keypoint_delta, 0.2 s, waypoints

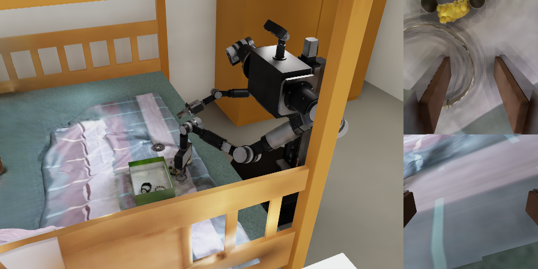R -147 1237 2029, -88 37 -30, -20 30 93, 74. L -105 1294 1516, -5 100 2, 34 0 94, 30. Camera 1308, 0 56 83, 100 0 0

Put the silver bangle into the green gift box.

L500501500490499472511499528
